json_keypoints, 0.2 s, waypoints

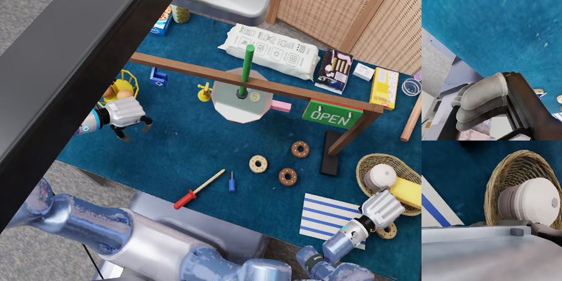R 386 -527 43, 53 5 -85, 77 -44 46, 10, tips -22 90 129, -27 119 129, -29 83 76, -47 87 73, -63 88 64. L 282 213 143, -34 -33 -88, 80 -59 -10, 43, tips 33 77 135, 38 139 133, 36 85 76, 53 87 71, 70 91 66. Camera 21 -129 1083, 32 13 -94, 36 -93 0
{"right": {"points": [322.1, -532.9, 144.6, 374.0, -520.0, 36.1, 397.1, -533.3, 49.7], "thumb": [-22.3, 90.5, 129.5], "index": [-27.1, 119.1, 129.3], "middle": [-29.3, 83.3, 76.2], "ring": [-47.1, 86.6, 73.0], "little": [-63.5, 88.0, 64.1]}, "left": {"points": [323.5, 252.1, 248.3, 307.6, 194.3, 139.6, 256.9, 231.5, 145.6], "thumb": [32.7, 77.4, 135.3], "index": [38.0, 139.3, 133.2], "middle": [35.9, 84.7, 76.5], "ring": [52.9, 86.7, 71.2], "little": [70.5, 91.1, 65.5]}}

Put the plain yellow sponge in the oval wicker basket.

{"right": {"points": [317.7, -535.3, 154.7, 359.9, -516.7, 40.7, 401.9, -540.2, 65.2], "thumb": [-22.8, 83.9, 132.3], "index": [-28.1, 126.4, 132.3]}, "left": {"points": [327.0, 248.1, 248.1, 309.6, 187.0, 140.9, 255.6, 226.2, 148.3], "thumb": [32.6, 78.4, 135.1], "index": [38.0, 138.5, 133.1]}}
